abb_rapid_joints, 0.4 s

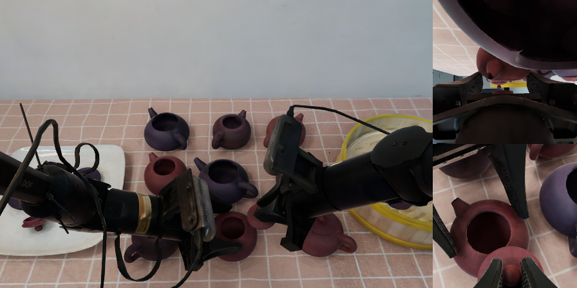R joints 27 99 -52 64 27 -101, 310 -34 99, 25 60 -76, 95 -31 7, 12. L joints -17 117 -47 79 -54 -29, 307 20 55, 15 -85 -50, 99 16 1, 64. Camera 17 33 554, 69 1 -73, 0 -100 -1
T_ROB_R: MoveAbsJ [26.6,99.4,-51.5,64.0,27.2,-100.6], vmax, fine, tool0;
T_ROB_R: g_MoveTo 12.0;
T_ROB_L: MoveAbsJ [-16.9,116.6,-47.3,79.0,-53.8,-28.6], vmax, fine, tool0;
T_ROB_L: g_MoveTo 64.0;

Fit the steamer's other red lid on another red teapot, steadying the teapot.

T_ROB_R: MoveAbsJ [28.3,100.4,-51.6,66.1,25.4,-101.5], vmax, fine, tool0;
T_ROB_R: g_MoveTo 6.7;
T_ROB_L: MoveAbsJ [-16.9,117.2,-47.2,79.7,-52.7,-29.0], vmax, fine, tool0;
T_ROB_L: g_MoveTo 63.7;
